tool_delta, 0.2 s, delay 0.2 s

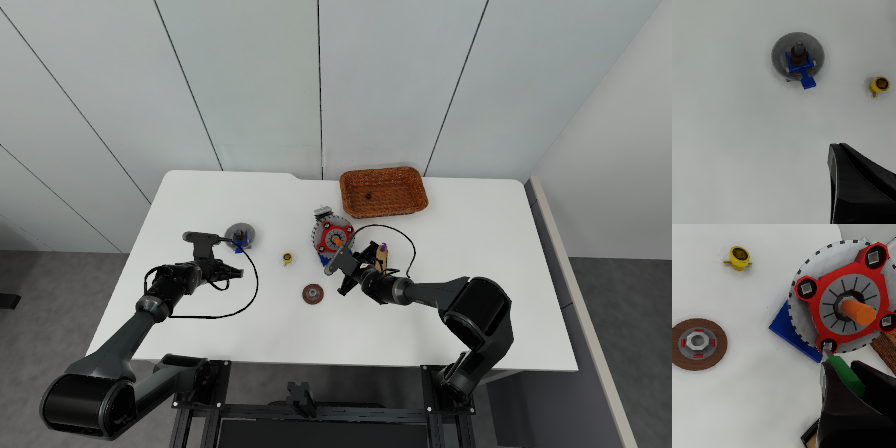R 53 895 429, -28 71 65, 56 -43 71, 18. L -293 841 381, 5 86 50, 100 1 -10, 0. Camera 1014, 1 85 52, 100 -2 0

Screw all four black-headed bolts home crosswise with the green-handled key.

R498504501499500501482 L500500500500500500500
